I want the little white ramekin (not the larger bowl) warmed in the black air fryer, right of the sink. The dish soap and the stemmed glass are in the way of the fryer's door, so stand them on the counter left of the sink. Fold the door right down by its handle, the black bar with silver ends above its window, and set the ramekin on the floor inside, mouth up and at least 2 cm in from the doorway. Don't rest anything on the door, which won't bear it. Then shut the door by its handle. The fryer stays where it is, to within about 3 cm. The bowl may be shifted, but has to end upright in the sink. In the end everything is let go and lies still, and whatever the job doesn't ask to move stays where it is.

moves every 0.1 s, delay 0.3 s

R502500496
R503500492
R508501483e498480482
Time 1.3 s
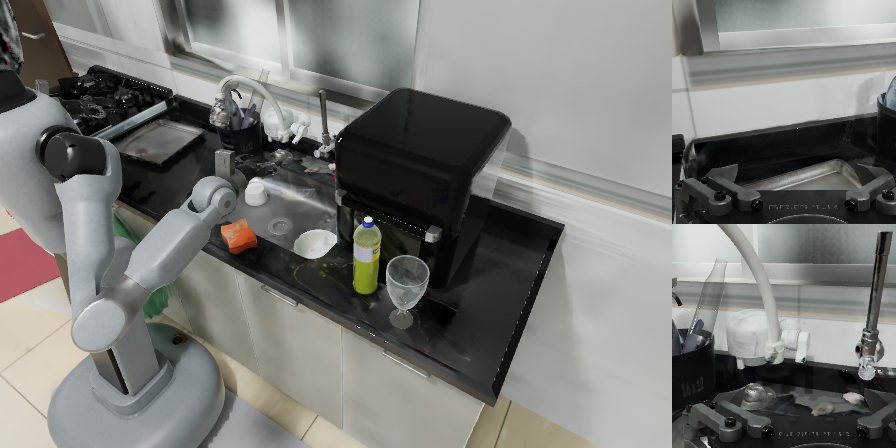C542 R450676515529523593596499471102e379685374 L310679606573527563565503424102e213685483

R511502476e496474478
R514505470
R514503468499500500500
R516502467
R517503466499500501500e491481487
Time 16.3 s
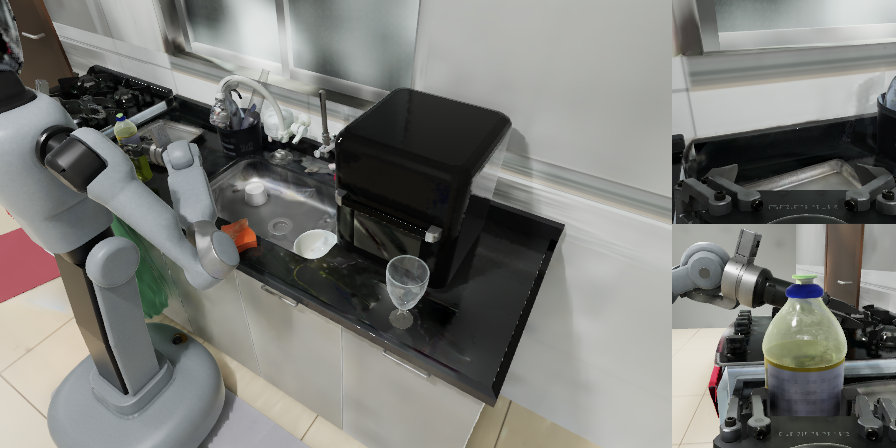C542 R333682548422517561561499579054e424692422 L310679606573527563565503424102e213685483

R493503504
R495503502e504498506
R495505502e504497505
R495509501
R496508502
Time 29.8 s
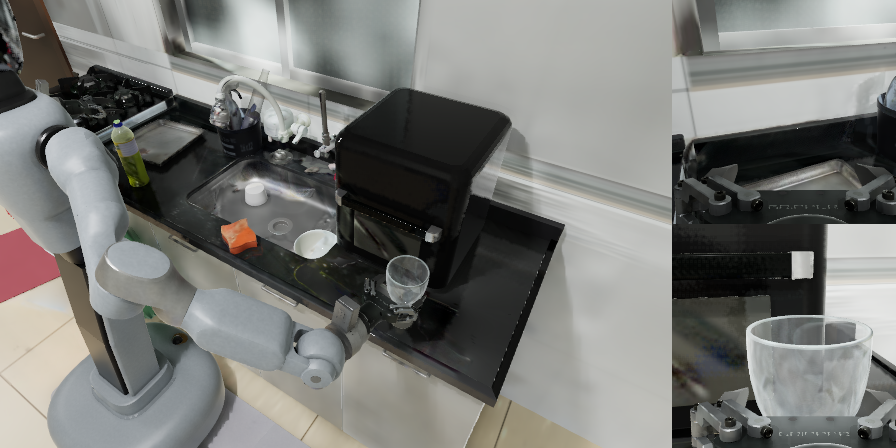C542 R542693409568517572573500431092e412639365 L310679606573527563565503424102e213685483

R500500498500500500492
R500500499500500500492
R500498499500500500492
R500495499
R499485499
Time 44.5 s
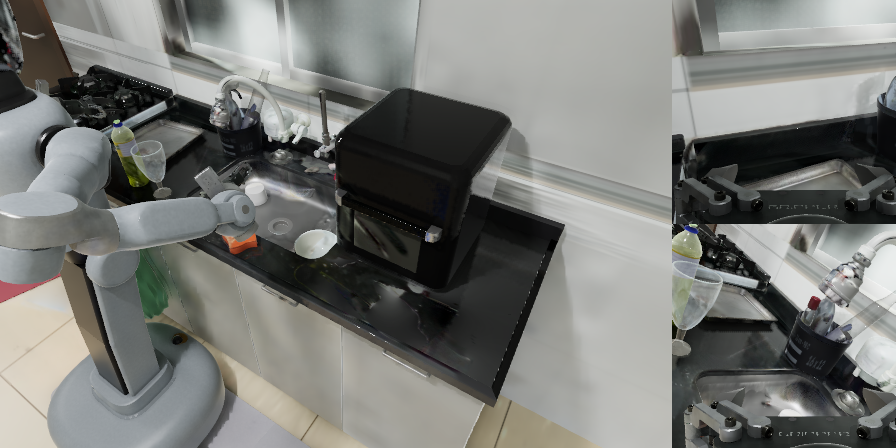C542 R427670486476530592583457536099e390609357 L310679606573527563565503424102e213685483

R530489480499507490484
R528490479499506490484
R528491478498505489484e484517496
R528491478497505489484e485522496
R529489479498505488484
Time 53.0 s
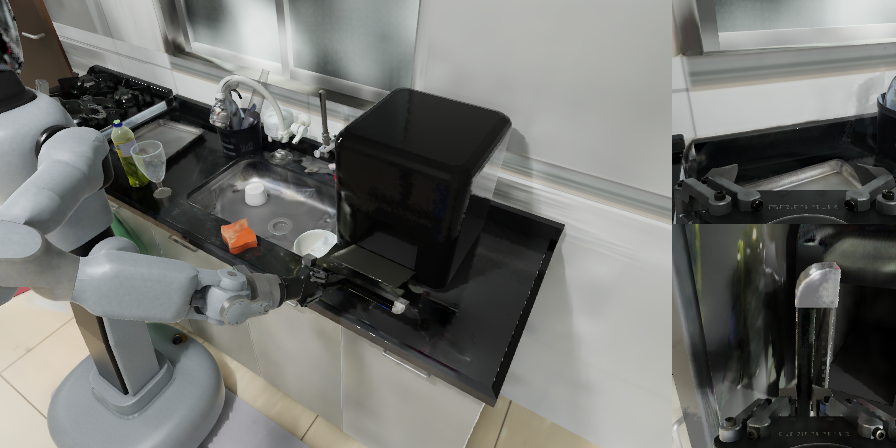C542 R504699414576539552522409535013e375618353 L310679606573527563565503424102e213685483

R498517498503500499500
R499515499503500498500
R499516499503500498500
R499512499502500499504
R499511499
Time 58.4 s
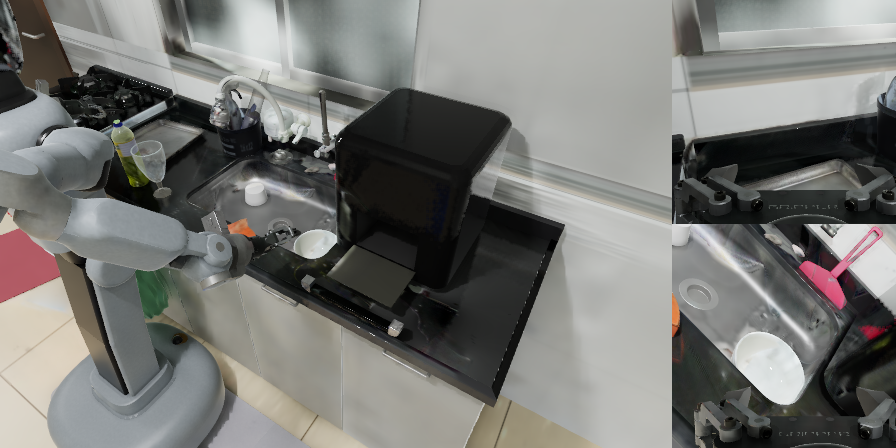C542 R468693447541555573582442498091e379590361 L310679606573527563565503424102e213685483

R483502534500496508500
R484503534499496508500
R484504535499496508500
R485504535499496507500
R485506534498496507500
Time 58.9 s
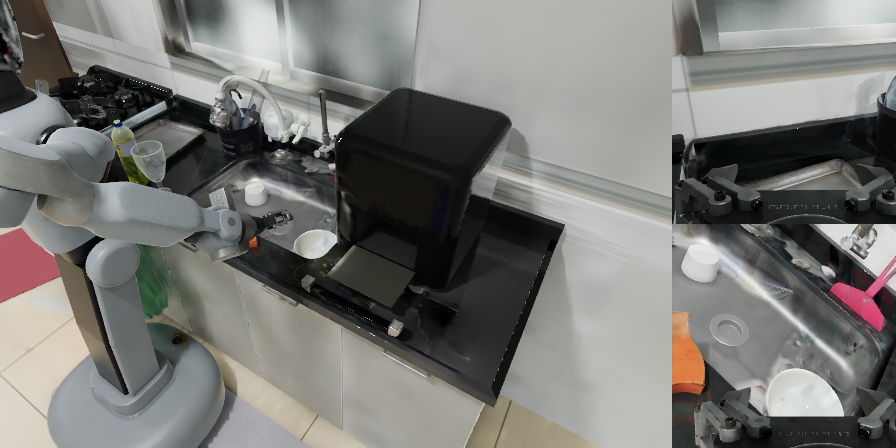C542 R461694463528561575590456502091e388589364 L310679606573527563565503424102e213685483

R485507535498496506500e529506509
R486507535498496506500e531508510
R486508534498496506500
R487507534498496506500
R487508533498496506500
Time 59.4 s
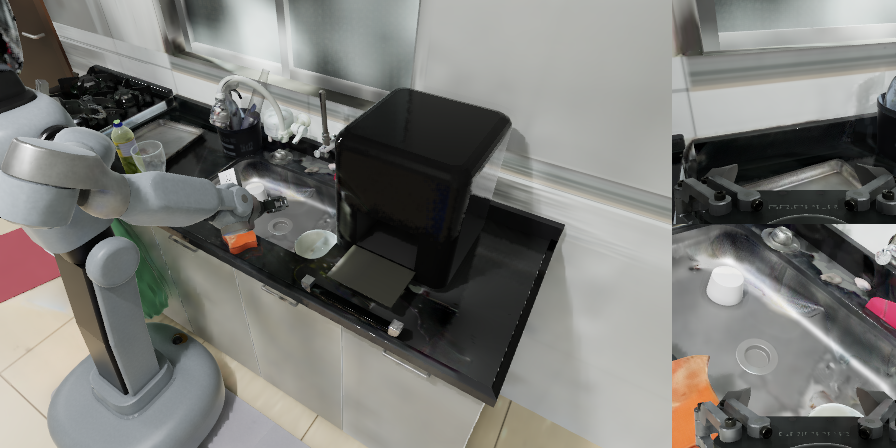C542 R455697479516566574594468508091e400592366 L310679606573527563565503424102e213685483

R489508533498496505500
R489509533497497505500
R489508534498497506500
R489508534498496506500
R490509533498496505500
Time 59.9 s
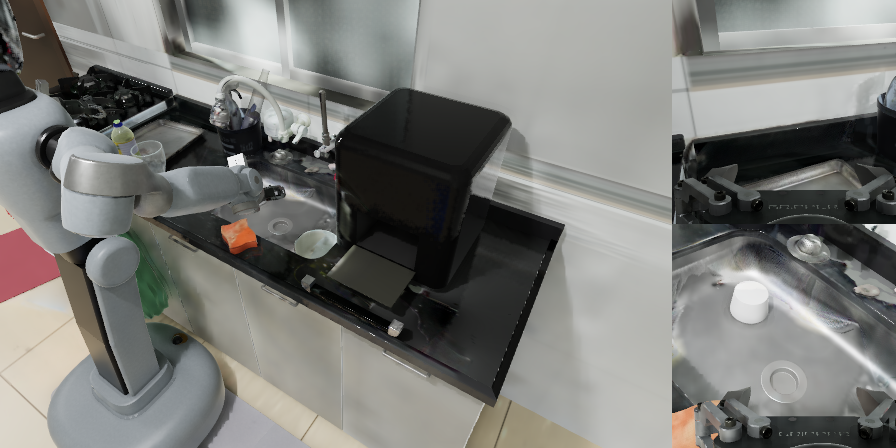C542 R449701496505570571596478515091e416602371 L310679606573527563565503424102e213685483

R490509533498497504500
R489510532498497504500
R489510533498496504500
R489511532498496504500
R490511533498496503500
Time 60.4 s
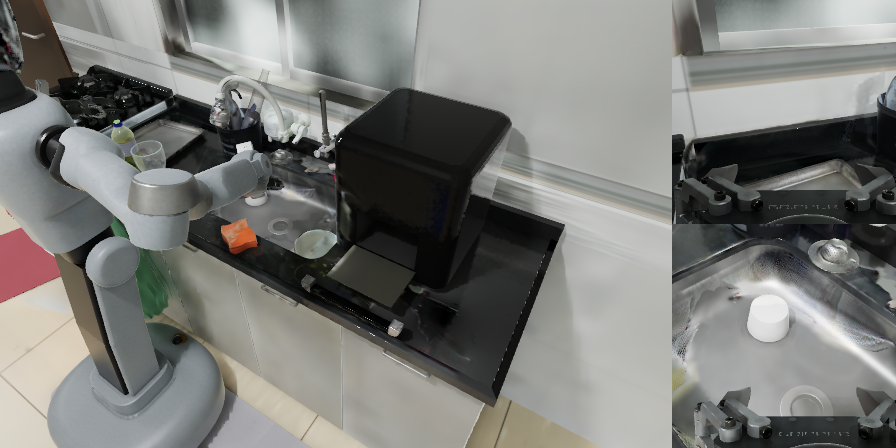C542 R444706512494574567597488521091e431616380 L310679606573527563565503424102e213685483

R490512532498496502500
R490512532499496502500
R489513531499496502500
R490514531498496502500
R490513529498496502500
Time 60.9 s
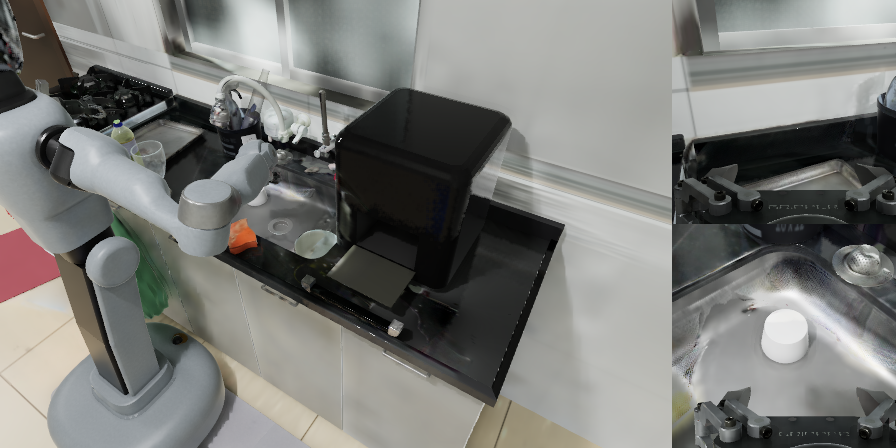C542 R438713527486576563596495528091e442633393 L310679606573527563565503424102e213685483

R492512525499497501500
R493510518499498501500
R494509514499498501500
R496507513499498500500
R496506511
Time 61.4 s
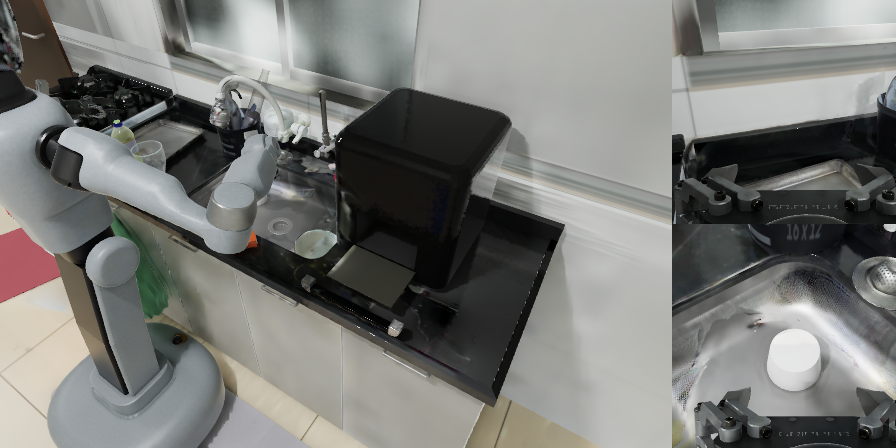C542 R434719541480577560594498535091e447645407 L310679606573527563565503424102e213685483

R496504509499499501500
R497505507
R499504505
R498504504499499500500e504494508
R498504506e505492510
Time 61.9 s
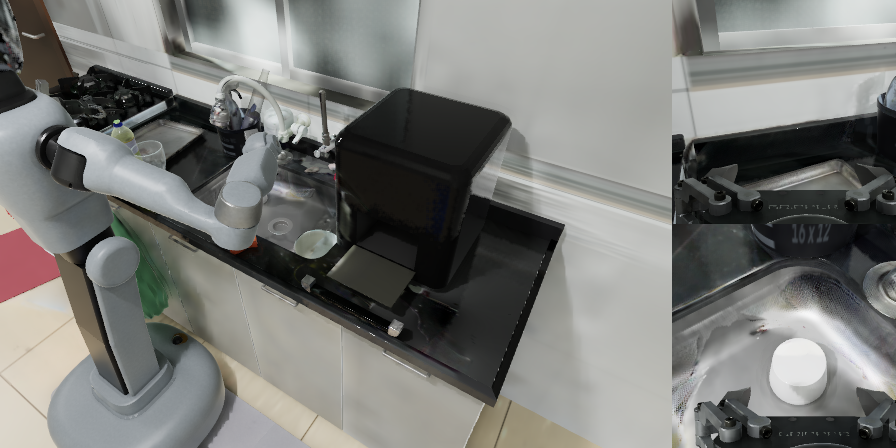C542 R432722546477578558593499537091e449649414 L310679606573527563565503424102e213685483

R498503507
R498502504
hold
hold
hold
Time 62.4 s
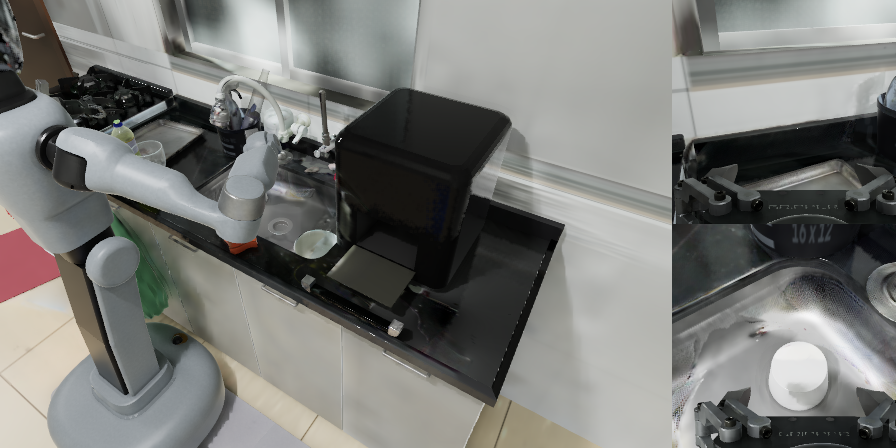C542 R431724549477579557593500538091e450648417 L310679606573527563565503424102e213685483

R499503503
R498506504
R496513508
R494519511
R492523513e503505519
R493524514e503503521
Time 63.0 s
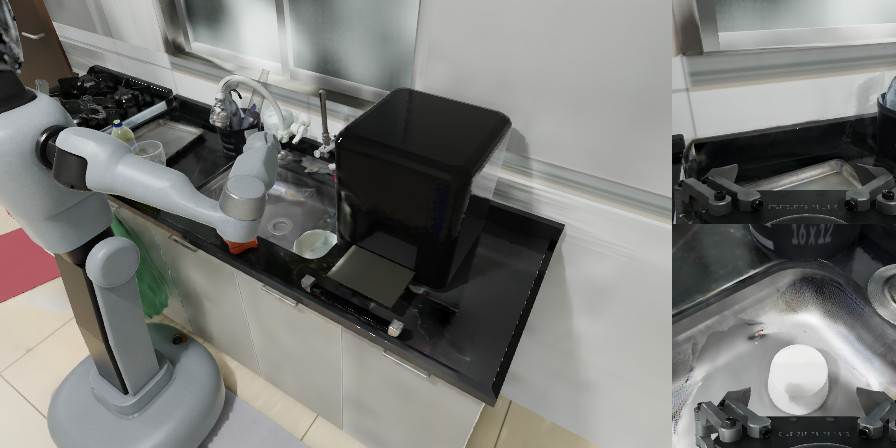C542 R430725550477578558593499538091e450649419 L310679606573527563565503424102e213685483

R495522512
R496519510
R497517507
R497517505
R497516505
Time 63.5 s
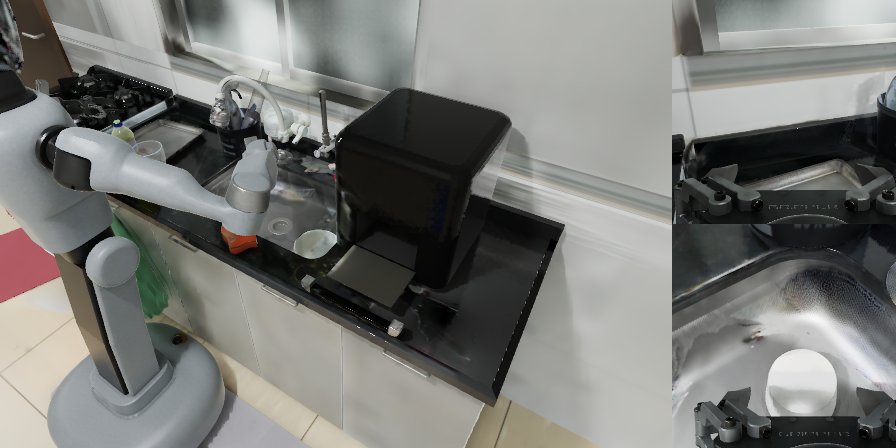C542 R427735557477578558593500538091e451652427 L310679606573527563565503424102e213685483

R497515504e502498511
R498514504e502496511
R500512503
R500508503
R499506502
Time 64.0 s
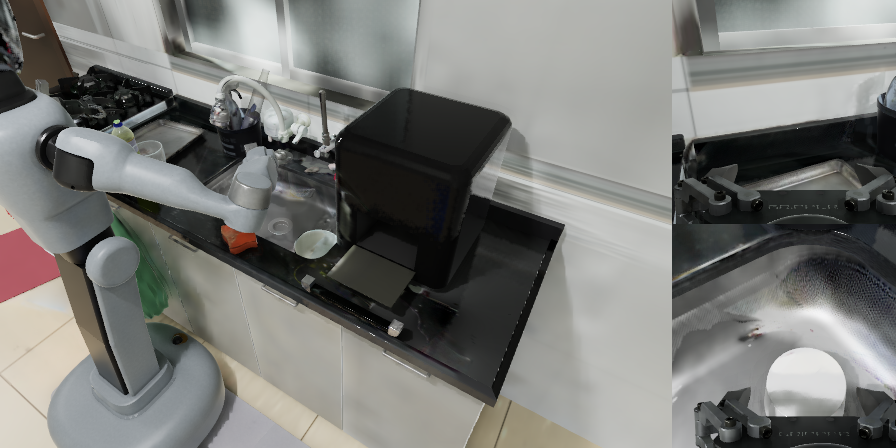C542 R426743560477578558593500538091e451655432 L310679606573527563565503424102e213685483

R499504500500499500460
R499502499500499500460
R500501499499500500460
R500501499499500500460
R500501500500500500460
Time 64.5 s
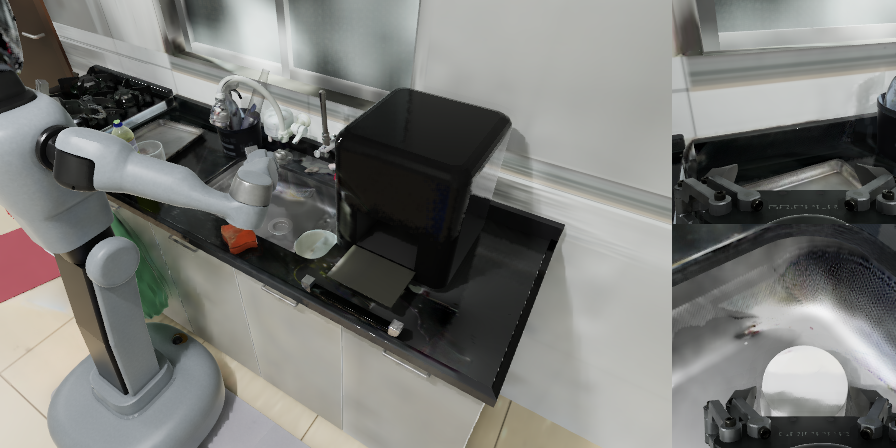C542 R426746561476578558592500538071e451655434 L310679606573527563565503424102e213685483

R500501500500500500460
R500498499
R500495498
R501487495e504486496
R503480493e505482492
R507471489
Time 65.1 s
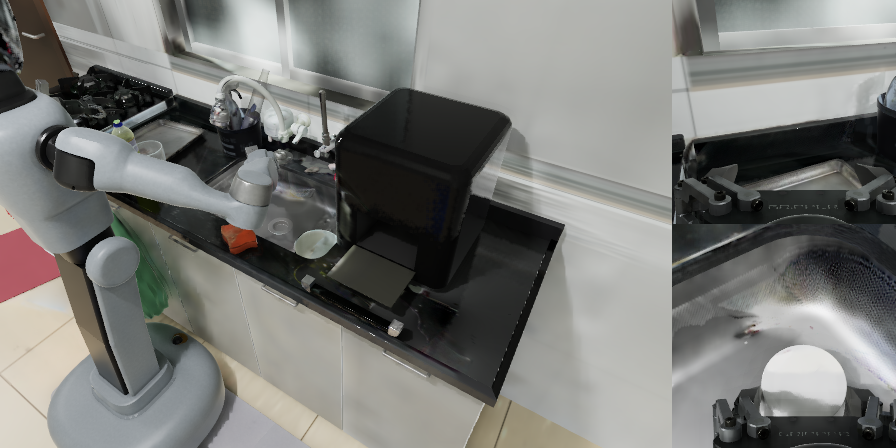C542 R426746561476579557592500538071e451654434 L310679606573527563565503424102e213685483

R508467483
R509467479
R510466480
R507474485
R505482491
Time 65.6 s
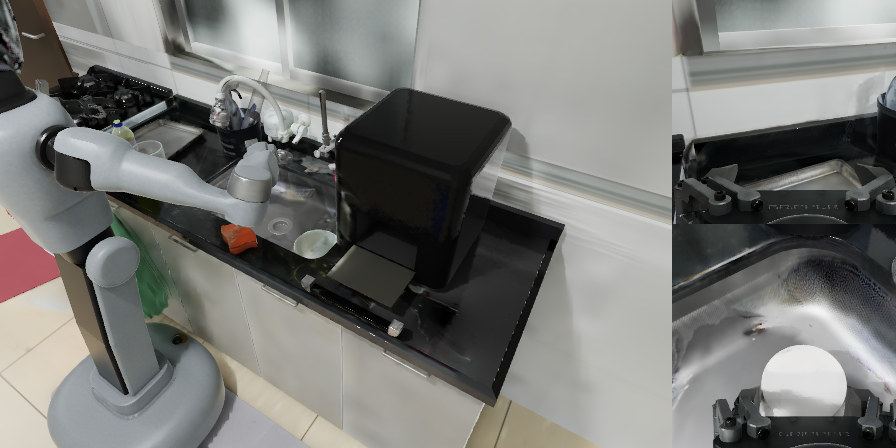C542 R428735554476579556592500538071e452647428 L310679606573527563565503424102e213685483

R501491496
R500495499e501493499
R500496501e501494501
R501497501
R500497501
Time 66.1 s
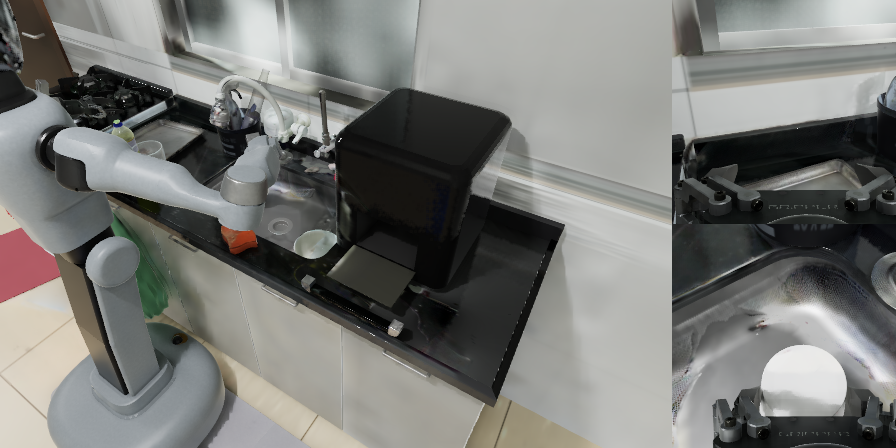C542 R431727548476579557592500538071e452642420 L310679606573527563565503424102e213685483

R500497501
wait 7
R501496494501500502490 L503494498500502499500
R503492488502500504490 L506488495499504499500
R507485476503501508490 L512475491499508498500e479480521
R508478467504502512490 L517464487499512497500e473473529
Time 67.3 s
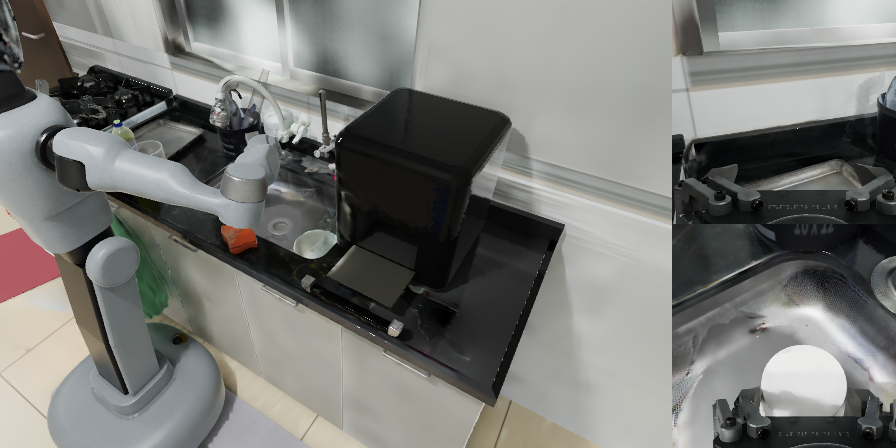C542 R430726548476578557592500539071e452640418 L311678605573526563565502424102e212685484

R512474459505503514490 L520460485498514497500
R513472456505503515490 L521457484498515496500
R513471455505503515490 L522454483498515496500e483474541
R513470457506503516490 L522455483498515496500e481466542
R511470459505503516490 L523459481498516496500
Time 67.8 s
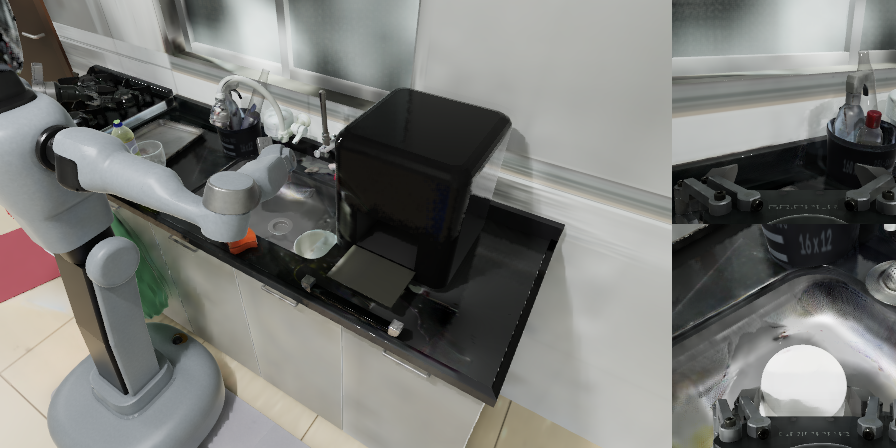C542 R433715534462567564591516538071e447635403 L319663598586524546548495412102e205677497

R509472461505504516490 L524460479498516495500
R504471467505504516490 L525466478498515496460e492467536
R501473469504503515490 L525472477497514496460e491461532
R498473474505502514490 L522480479498512497460
R497474477505502514490 L520484480498511497460
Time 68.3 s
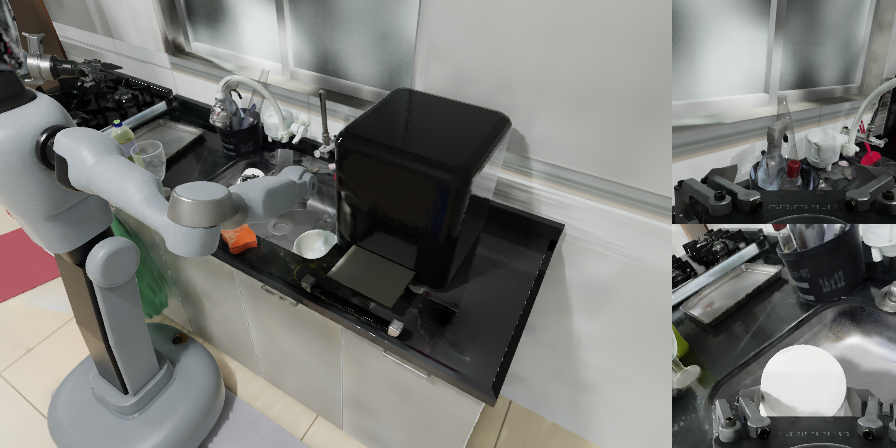C542 R436697514448545572585538537071e438627387 L332640586597517517519488403097e199665517

R498485486502502509490 L513492487499507498464
R496484487502502509490 L513494488499506498476e498478512
R492475484504502513490 L517492483498508498490e499472516
R493484487503501510490 L512495486499506499500
R492484488503501510490e496489497 L512495486499506498500
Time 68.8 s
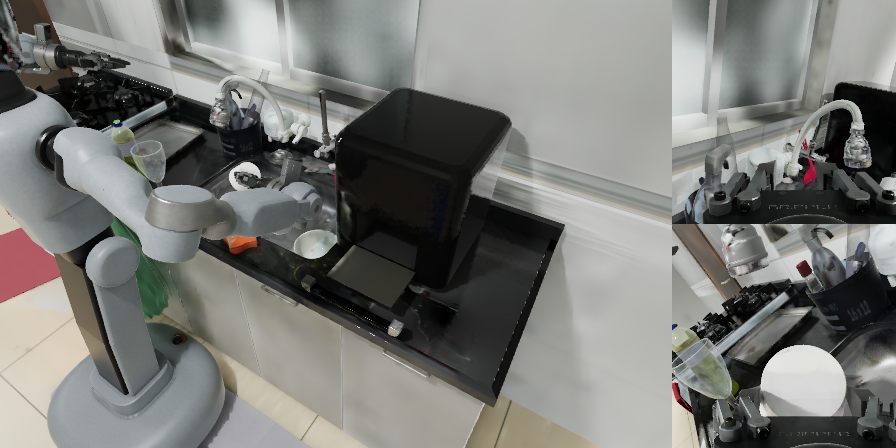C542 R434683503443526578576553538071e432623380 L343631576599512498500484401031e198652530

R489474487505501514490e494487496 L517493480498509497500
R492483489502501510490 L513497485499507499500
R492482490503501510490 L513497487499506499500
R489473488505501515490 L518495481499508497500
R492484491503501510490 L513498485499506498500
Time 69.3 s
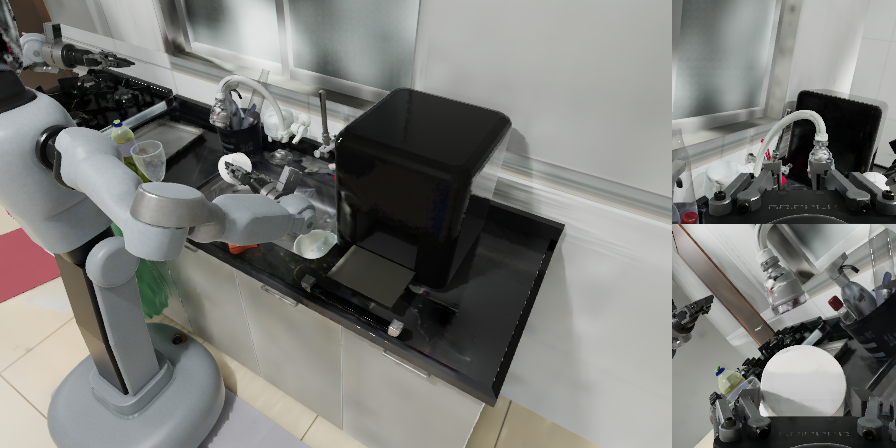C542 R430671497441507581565564541071e428619377 L350628567598508484486482403025e199642537

R491484492503501511490 L513499485499506499500
R488473491505502516490 L518496479498508498500
R485470490506502518490 L522497474498509498500
R485471492506501518490 L521498475498509498500
R485472494506501517490 L521499475499508498500
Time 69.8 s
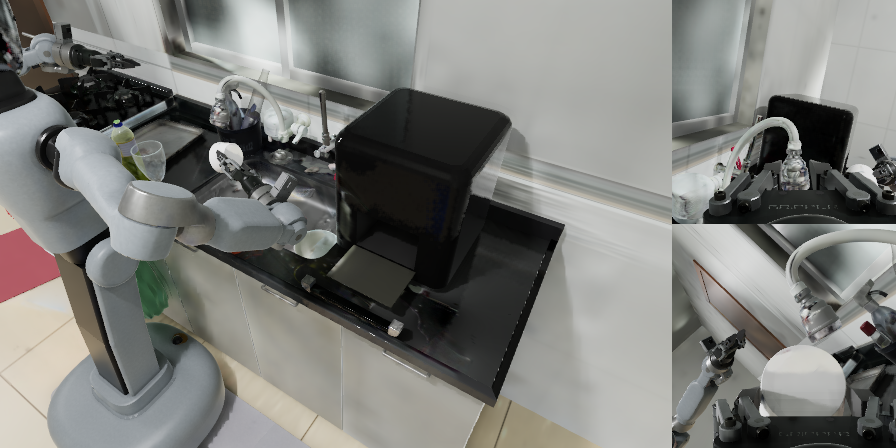C542 R427659493444488582552573545071e425616374 L358625559596504473474481405025e202634546

R485472495506501517490 L521499475499507498500
R485472497506501518490 L521499474498506499500
R485473499506501518490 L521499473498506499500
R484473499506501518490 L521499473499506499500
R484473499506501518490 L521499474499505499500
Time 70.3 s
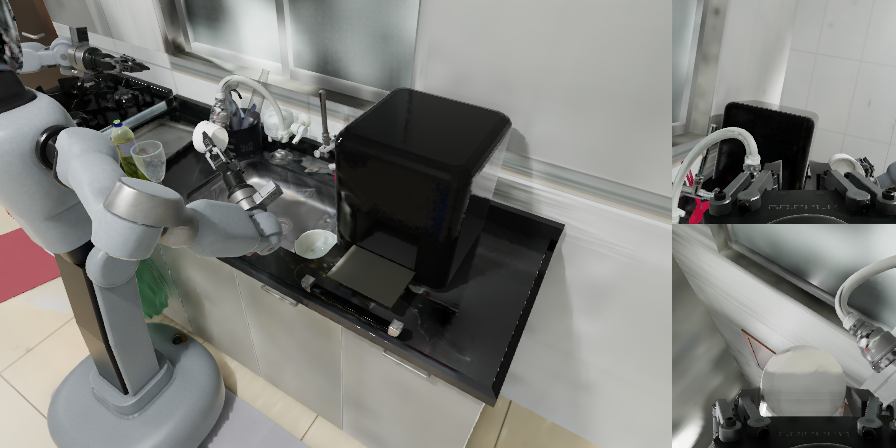C542 R420643490455462581530579553071e421613371 L369623546591498459460480411025e211621558

R485473500507501518490e493504494 L521498473500504499500
R485473500507502518490e494507494 L521499472500504499500
R486474500507502517490 L520498472499504499500
R486476500506501515490 L520499473499504500500
R490482500504500511490 L520498473500504499500
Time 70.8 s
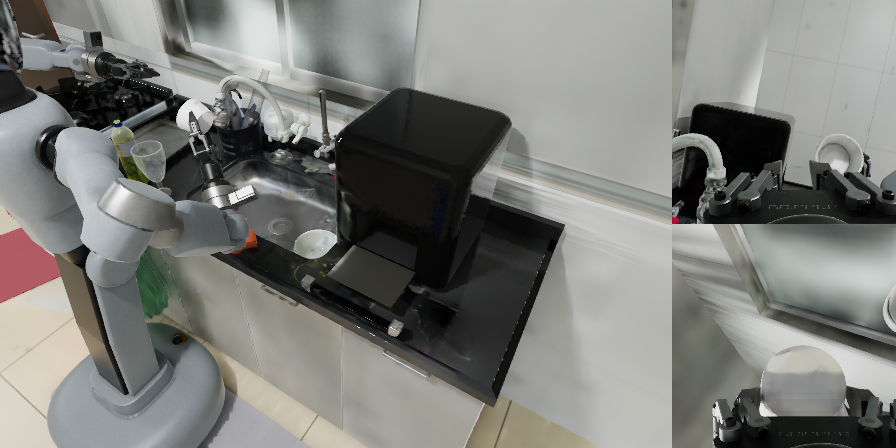C542 R414627491476439576505577563071e419612370 L381622531587496451451480415025e226610568

R492488500503499508490e495508495 L521498473500503499500
R496495500501500504490e494510493 L519499475499503499500
R499498499 L516499477499503499500
L513499483
L510498487500502500500
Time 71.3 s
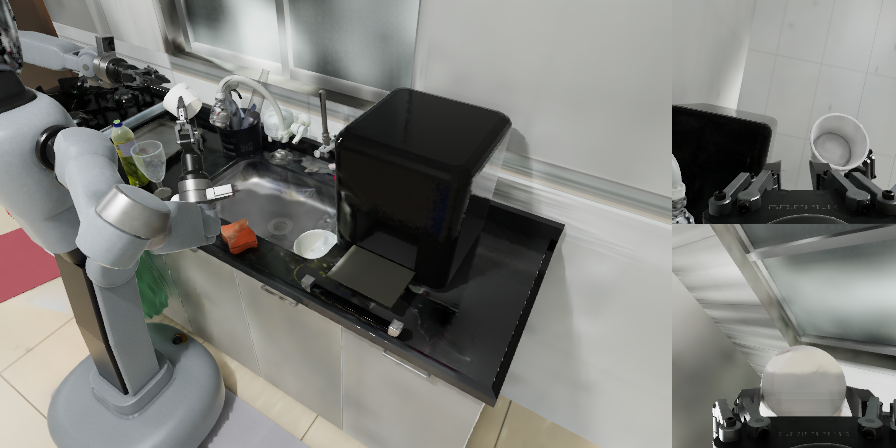C542 R410620491488432572493573568071e417614368 L391621519584494447447480418025e239603575

Re493511494 L508498489
Re491513492 L508499492
L507499493e510503504
L505499494500501499500e509503504
L503499495
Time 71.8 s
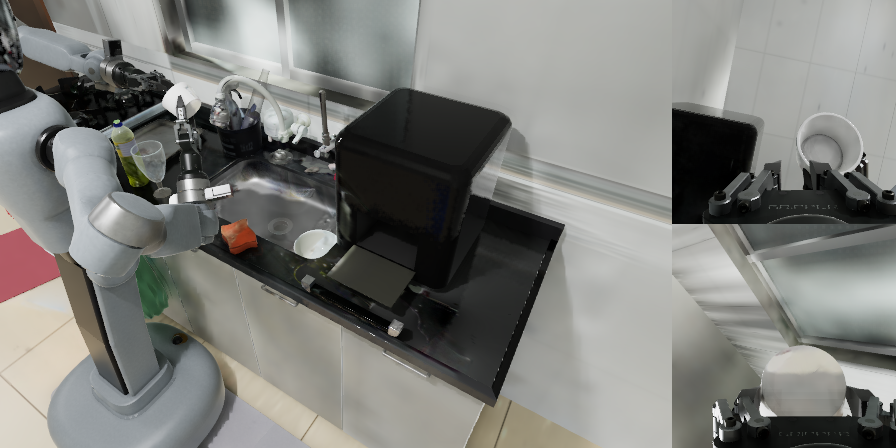C542 R410619491489432572493573568071e415616366 L396621511582494444444479420025e250600578

Re490515492 L504499496
Re488517491 L505499495
L505499494500501500500
L503499497
hold
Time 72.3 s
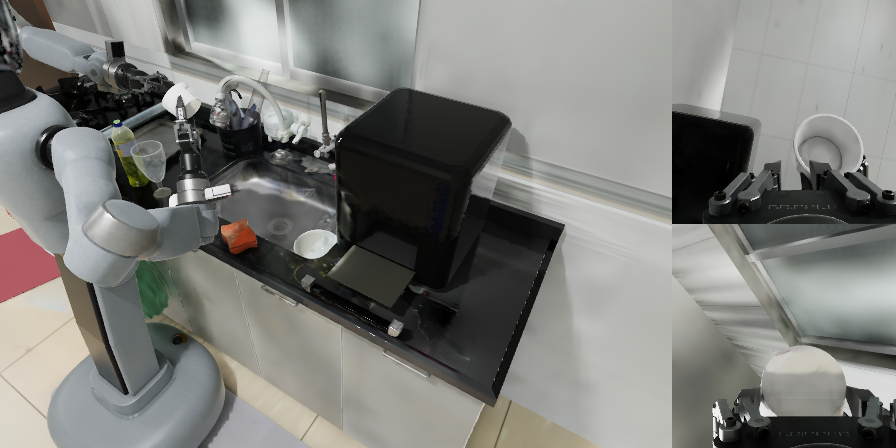C542 R409619491488432572493573568071e412619365 L399621508582493443443480420025e253600580

hold
hold
hold
hold
hold
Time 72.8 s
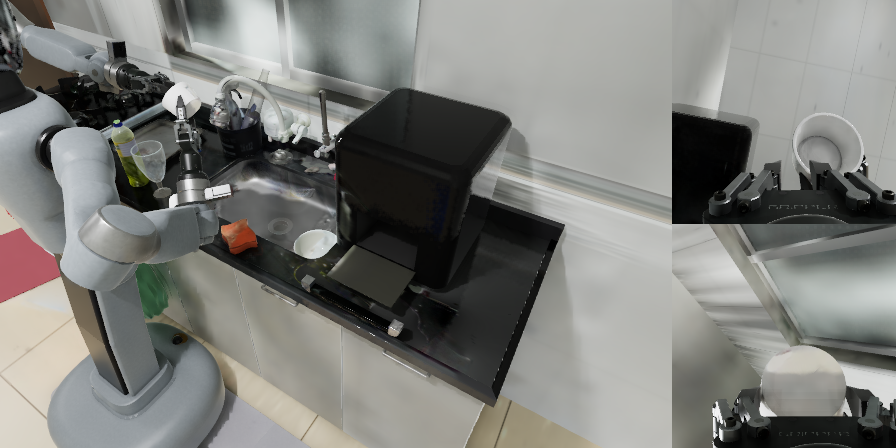C542 R410619491489432572493573568071e411620364 L400621507582493443442480421025e255600580

hold
L503499497
L507499495
L514498490
L519497488499499499500
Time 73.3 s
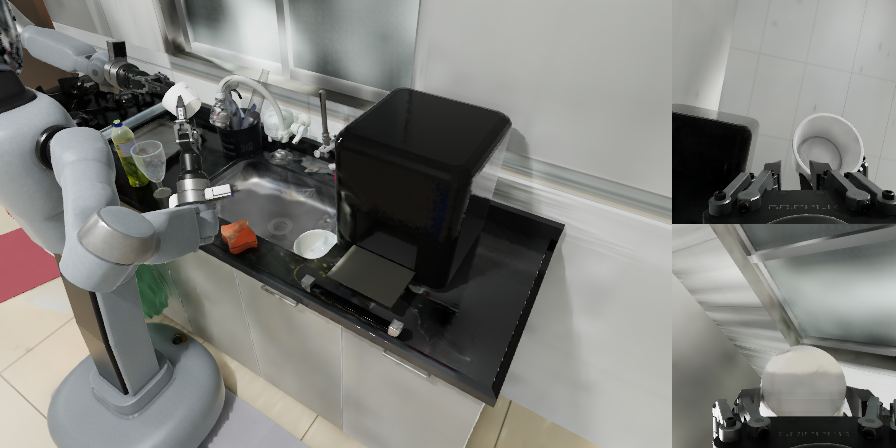C542 R410619491489432572493573568071e411621363 L400621507581493442442480421025e256599580

L512498491
L510499494
L512498494
L512498492
L508499496
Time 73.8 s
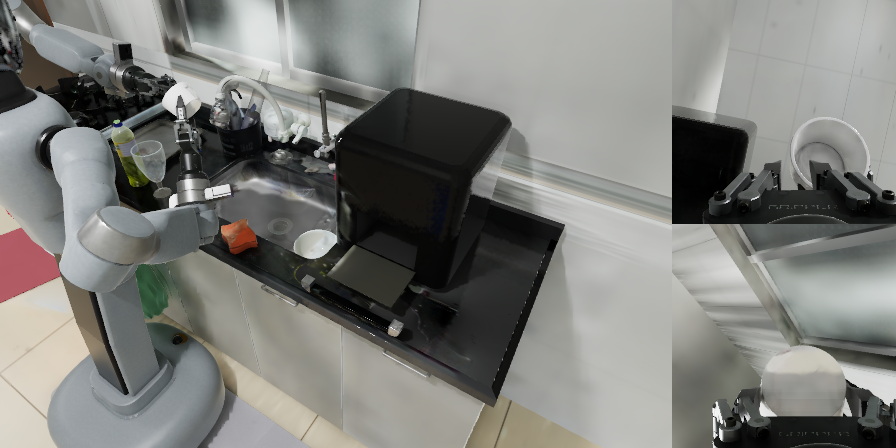C542 R410619491489432572493573568071e411621363 L406620502582492443442479421025e265598581

L506499497
L506499497
L507499496
L507499497
L504499499
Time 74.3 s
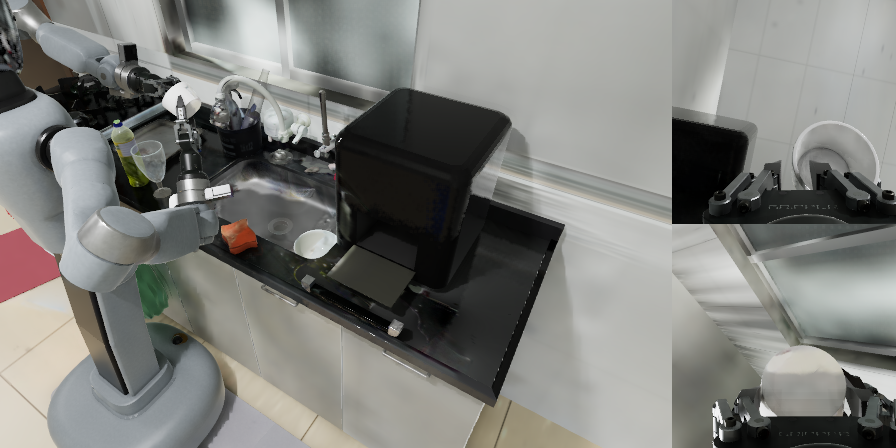C542 R410619491489432572493573568071e411621363 L411619499582492443442480421025e271597581

L504499499
L505499498
L503499498500500499476
L501499500500500499476
L500500501500500500486
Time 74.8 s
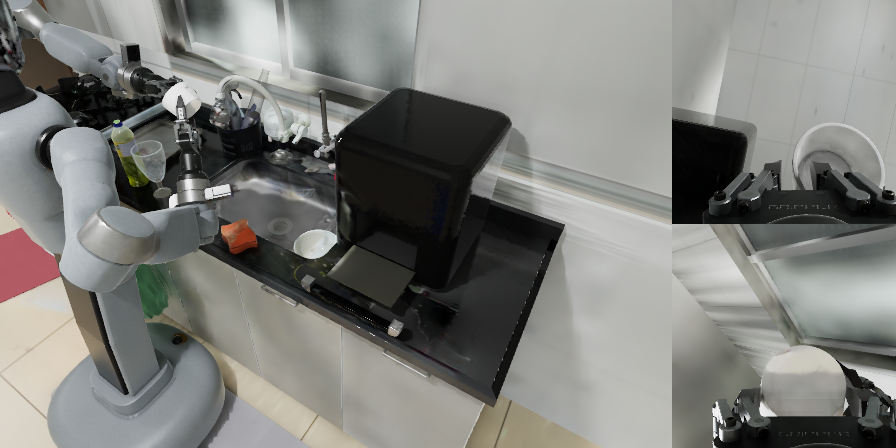C542 R410619491489432572493573568071e411621363 L413619498582492443442480421025e274596581

L500500501501500500494
L500500501501500500494
L501500501500499500494
hold
hold
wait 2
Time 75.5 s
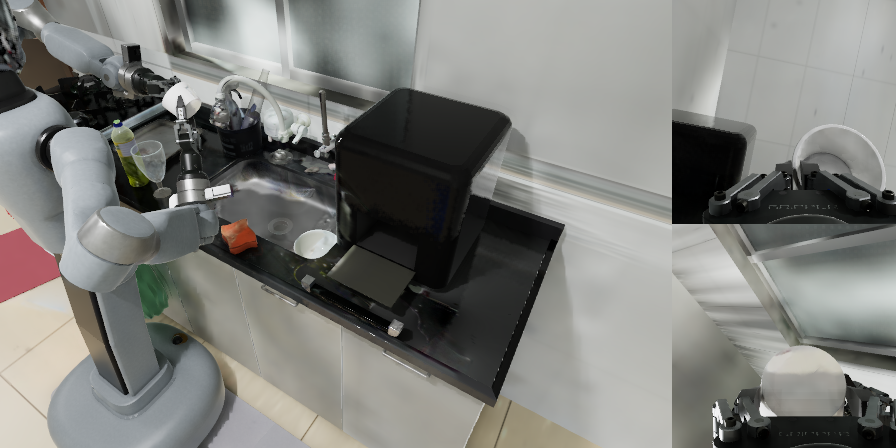C542 R410619491489432572493573568071e411621363 L414619497582492443442480421008e275596581

R500500500500500500525
R500500500500500500525
R500500500500500500521
R500500500500500500507
hold
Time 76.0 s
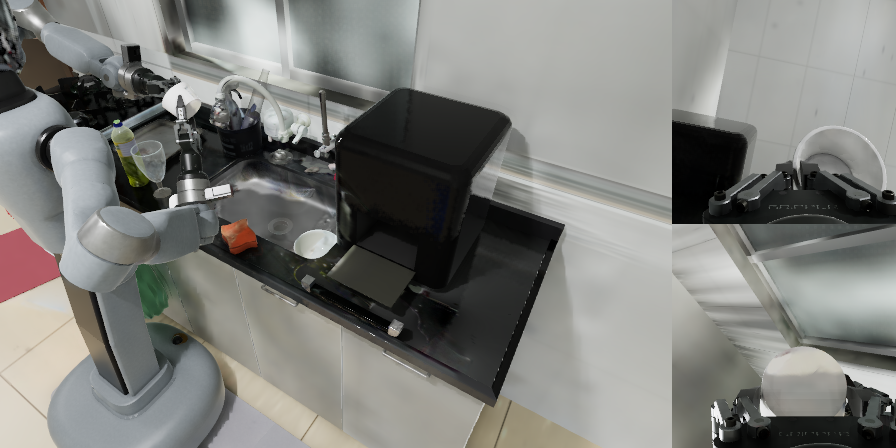C542 R410619491489432572493573568080e411621363 L414619497582492443443480421007e275596581

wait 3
R500503497
R501506494
R504514488
R505520483e487508492
R508524480498501497506e480511489
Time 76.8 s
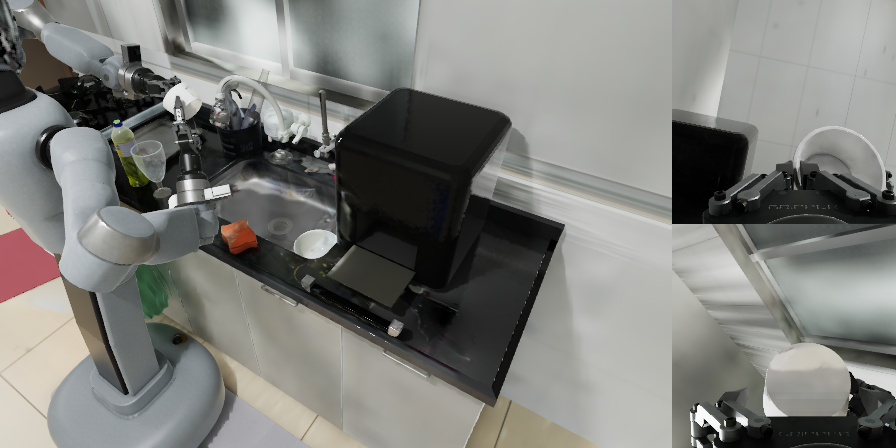C542 R409620490488431571493572569094e410621363 L414619497582492443443480420007e275596581

R511523477498502494506
R514522479497502490505
R515521482495502486500e478510490
R516516486494503483500e474515489
R518512488495504481500
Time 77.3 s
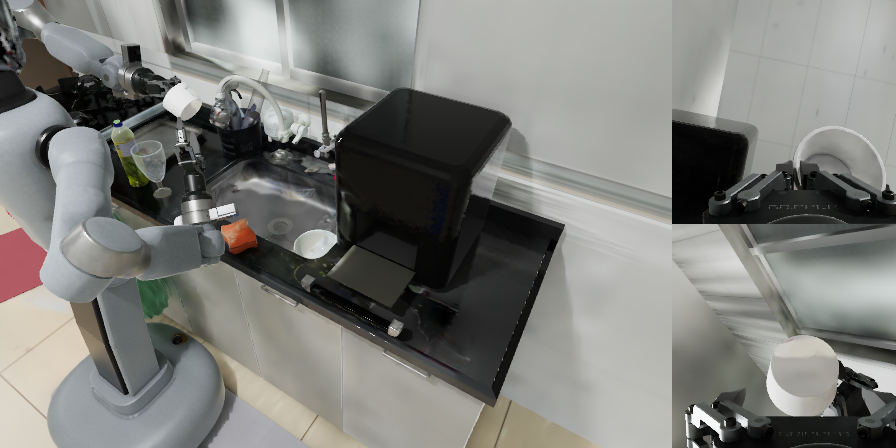C542 R411629480484433573497574567099e404623360 L414619497582492443443480420007e275596581

R517510490495503481500
R517509490495503481500e489510496
R516508490495503481500e488511496
R516507491496503481500
R515507492495503481500
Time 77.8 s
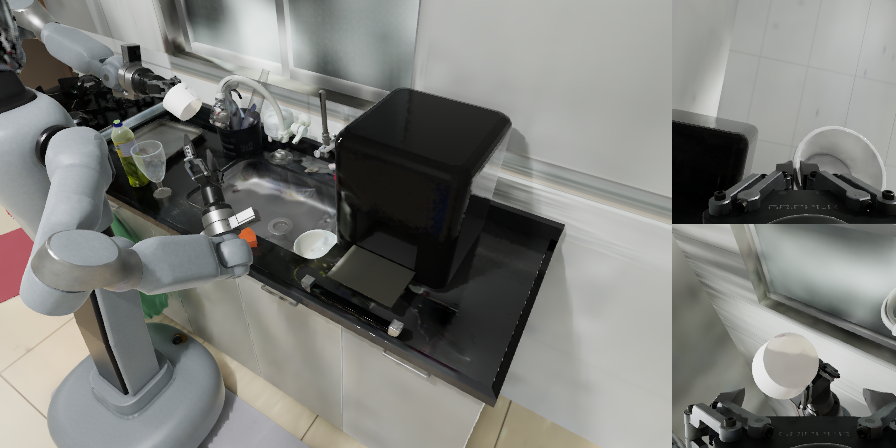C542 R417636474467448579522577560100e396626356 L414619497582492443443480420007e275596581

R515507492495503481500
R514507492495503481500 L501503499501500501494
R514505492496503481500 L502506499
R513505493496503481500e492518499 L505513499502500503494
R513503494497503481500 L508518499503499505494
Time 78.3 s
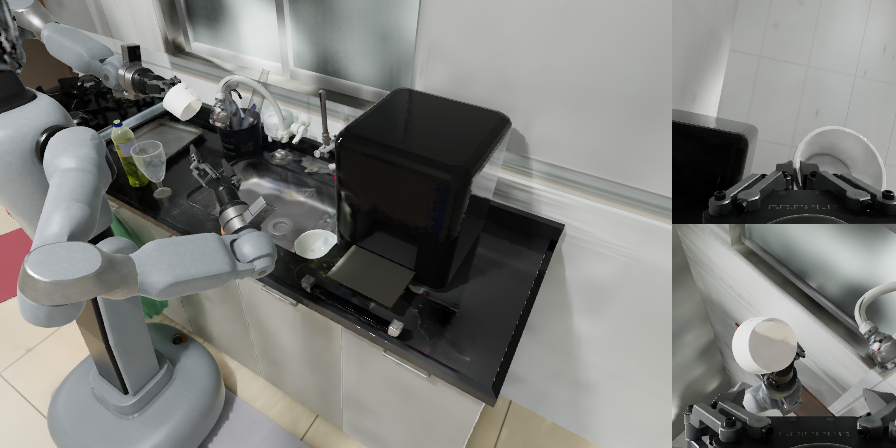C542 R423642470456470585550570551100e391632355 L414619497582492443443480420007e275596581

R509507495495502482500 L510522498504498506494
R507508496495501482500e505476500 L510522497505498505494
R507507497495501481500e501481499 L510523497505499505494
R506508498494501481500 L511523498504499506494
R505507499495502482500 L511523498504498506494
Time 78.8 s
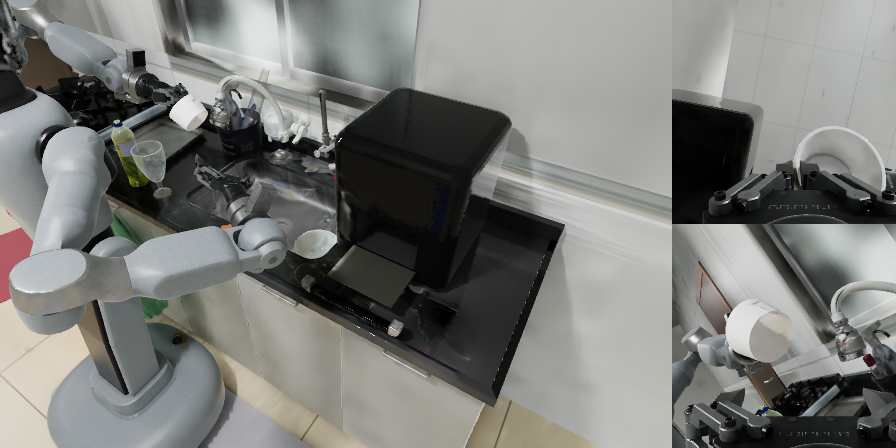C542 R428646466454495589575551542100e388634354 L417628495583501444445481418007e280594580

R503506499495502482500 L511523498504498506494
R501505500495502481500e488486497 L510524497504499506494
R500505501495502481500e487483497 L511523499504499506494
R499507501494502482500 L511523499504498506494
R498506502495501482500 L511523499505498505494
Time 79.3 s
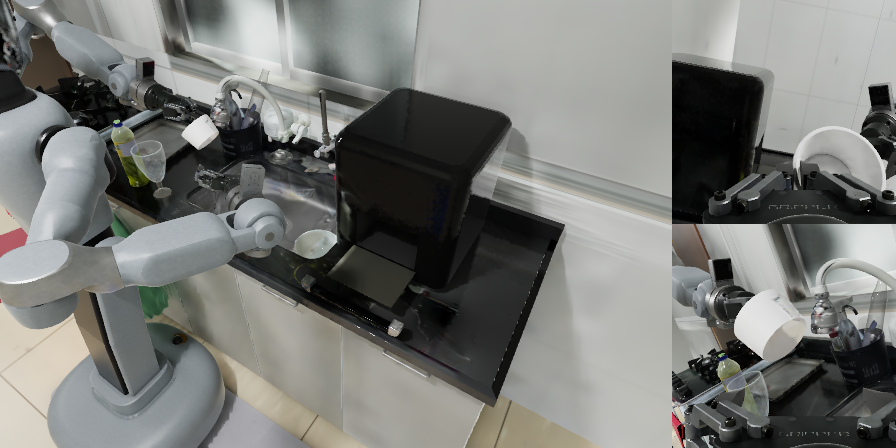C542 R431650466458517589588530536100e386630354 L422638493583513446448481416007e288591579

R497505503495501481500 L510523497505499505494e517503498
R497505504495501481500e480483498 L511523498504499506494e517505498
R496504504495501481500e479480499 L511521497504498505494
R495507502494502482500 L511521497504498505494
R495505503495501483500 L509521497504499505494
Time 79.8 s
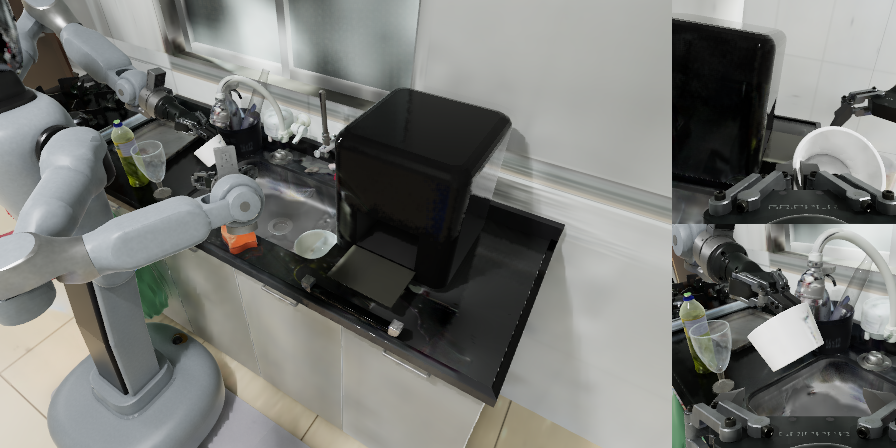C542 R431653466471538588595502531100e378626352 L427651492582525449452483414007e296590576

R496504504496501485500 L509518500503499505494
R497502503498500488500e484491501 L508515500502499504494e509511502
R497502502498500491500e486489501 L507512500502499503494e507514504
R498504501497501493500 L505508499502499502494
R498502502498500493500 L504505499
